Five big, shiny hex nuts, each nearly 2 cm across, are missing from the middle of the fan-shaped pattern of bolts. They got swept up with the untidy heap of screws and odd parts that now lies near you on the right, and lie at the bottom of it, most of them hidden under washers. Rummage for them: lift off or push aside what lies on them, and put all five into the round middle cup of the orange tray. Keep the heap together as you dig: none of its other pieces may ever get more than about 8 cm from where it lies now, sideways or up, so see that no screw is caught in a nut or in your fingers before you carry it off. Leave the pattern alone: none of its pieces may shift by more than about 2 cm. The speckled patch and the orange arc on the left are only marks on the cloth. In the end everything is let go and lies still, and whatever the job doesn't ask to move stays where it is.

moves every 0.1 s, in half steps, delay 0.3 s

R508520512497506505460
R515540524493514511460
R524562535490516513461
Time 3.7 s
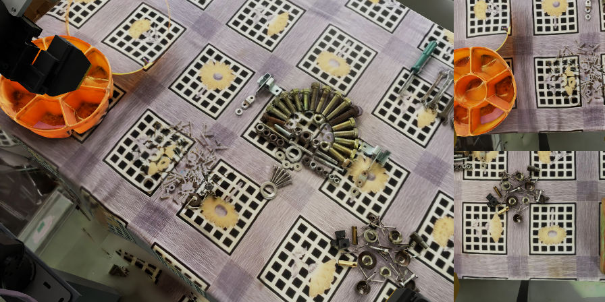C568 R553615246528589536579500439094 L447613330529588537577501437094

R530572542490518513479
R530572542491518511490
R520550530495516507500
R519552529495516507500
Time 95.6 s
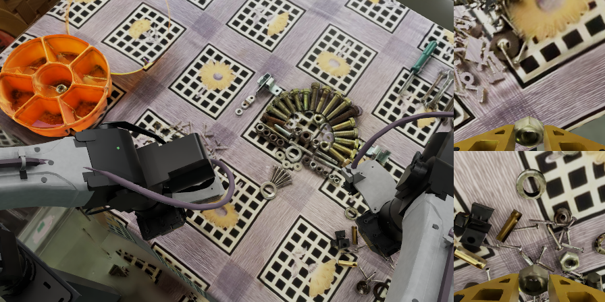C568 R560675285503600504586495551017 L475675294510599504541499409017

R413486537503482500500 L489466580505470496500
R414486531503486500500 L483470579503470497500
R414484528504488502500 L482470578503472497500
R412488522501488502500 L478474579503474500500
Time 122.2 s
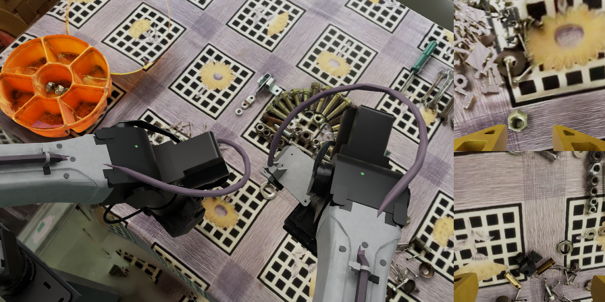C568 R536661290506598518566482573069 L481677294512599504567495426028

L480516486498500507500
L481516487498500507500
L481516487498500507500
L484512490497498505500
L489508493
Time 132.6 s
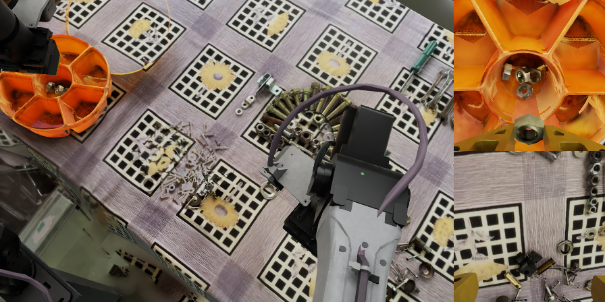C568 R536661290506598518566483573069 L422659352503599515599499489017

L498508501
hold
hold
hold
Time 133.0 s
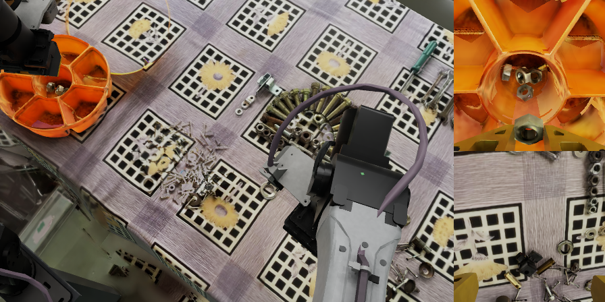C568 R536661290506598518566483573069 L422661352502599513599499489017

L498528507496500501500
L499554511488500502500
L498570507481500503500
L499570498479500502500
L497550497486500502500
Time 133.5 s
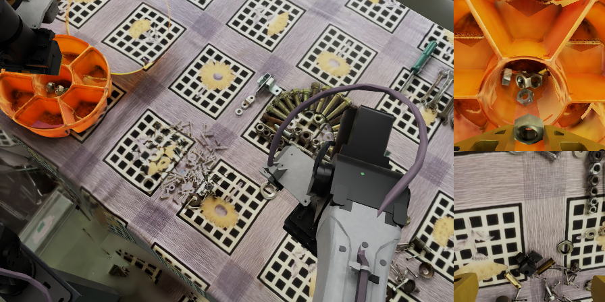C568 R536661290506598518566483573069 L422664354502599512599499489017

L498534494490500501500
L498518494493500501500
L499512493
L499508493496500501514
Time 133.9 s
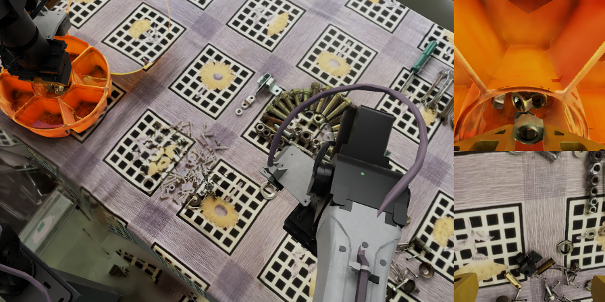C568 R536661290506598518566483573069 L422674354501600503599499489017

L500504494
L500488497503500500496
L502472499510500499490
L501444502519500497500
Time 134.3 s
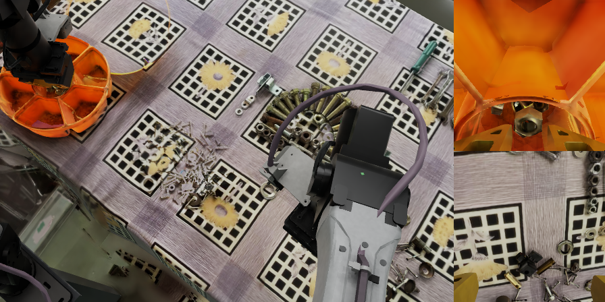C568 R536661290506598518566483573069 L422675354501600502599499489029

L501418504529500497500
L499408490527500498509
L498414476520500499509
L497434466510500499540
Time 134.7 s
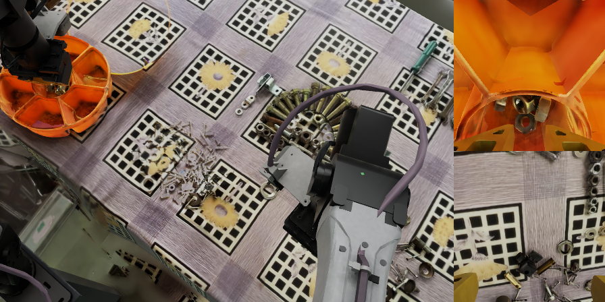C568 R536661290506598518566483573069 L422670355501600508599499489019

L497446466510500499540
L498462479507500499523
L500476484506500500505
L500490487
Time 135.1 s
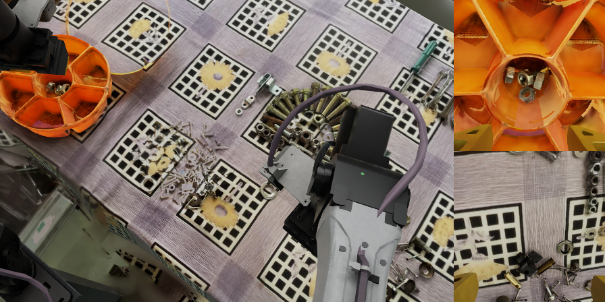C568 R536661290506598518566483573069 L422659352502599516599499489065

L499492490
L499492490
L499492490
L499492490
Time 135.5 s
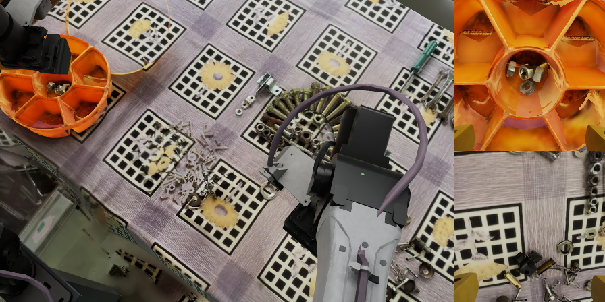C568 R536661290506598518566483573069 L422657351503598518599499489069

L499496493
L499502493
L500506494
L500506494
L499504496
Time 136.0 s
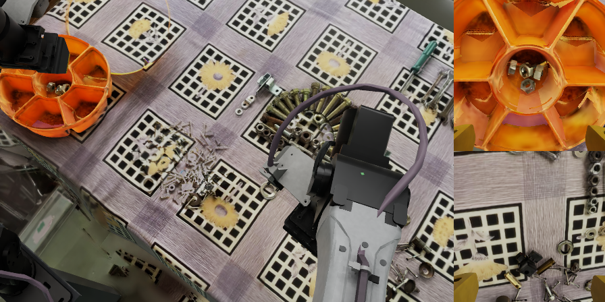C568 R536661290506598518566483573069 L422655351502598519599500489069

L500504497
hold
hold
hold
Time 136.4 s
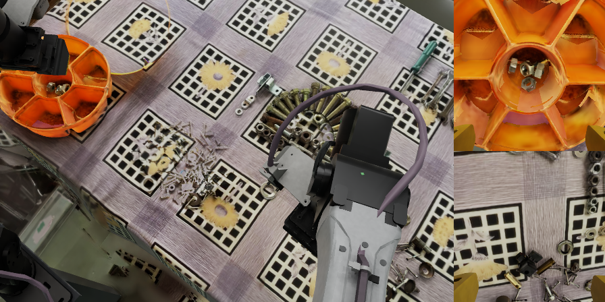C568 R536661290506598518566483573069 L421656350502598518599500489069

hold
hold
hold
hold
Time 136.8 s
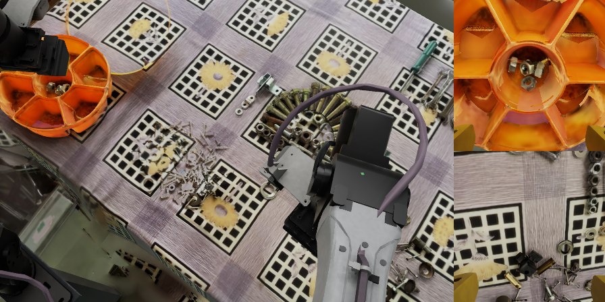C568 R536661290506598518566483573069 L421656350502598518599500489069

hold
hold
hold
hold
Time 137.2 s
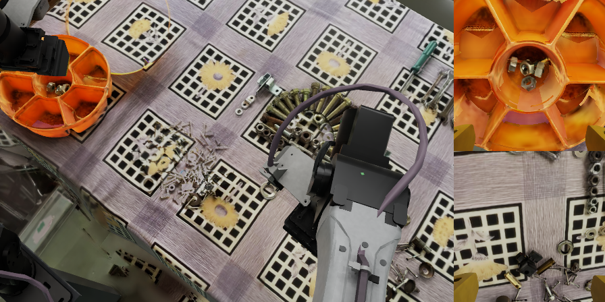C568 R536661290506598518566483573069 L421656350502598518599500489069

hold
hold
hold
hold
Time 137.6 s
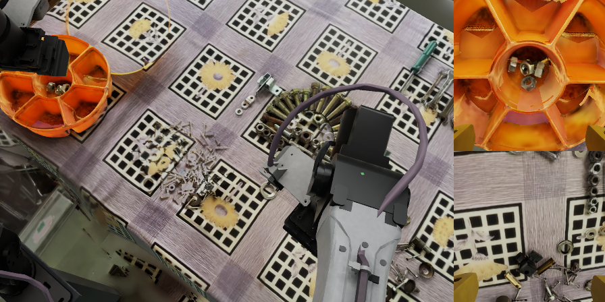C568 R536661290506598518566483573069 L421656350502598518599500489069

done
